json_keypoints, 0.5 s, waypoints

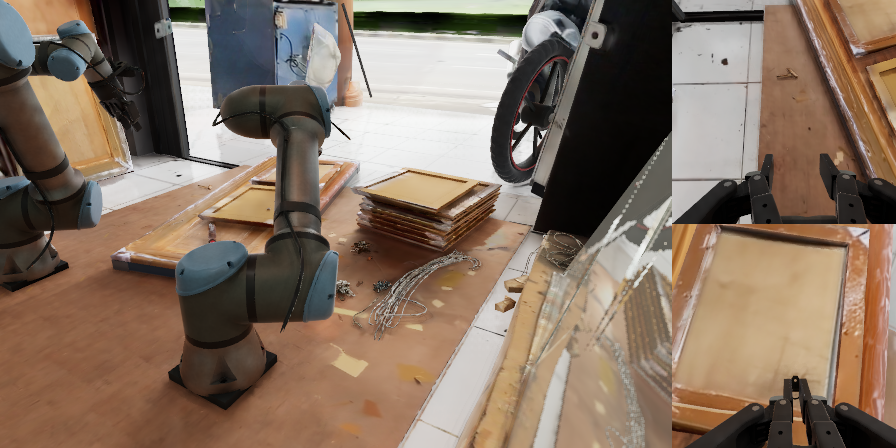R 845 64 101, 31 14 -94, 44 -90 1, 10. L 434 436 282, 43 0 -90, 0 -100 0, 49. Camera -442 -845 575, 78 47 -41, 52 -85 0
{"right": {"points": [807.6, 46.9, 213.3, 838.0, 77.9, 100.5, 851.3, 50.6, 100.6]}, "left": {"points": [382.7, 436.5, 390.8, 433.8, 401.6, 282.3, 433.8, 471.0, 282.2]}}

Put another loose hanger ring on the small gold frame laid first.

{"right": {"points": [808.6, 48.6, 209.3, 841.2, 74.8, 96.4, 849.9, 56.8, 96.5]}, "left": {"points": [382.6, 437.0, 391.0, 433.6, 401.8, 282.5, 433.3, 471.4, 282.2]}}
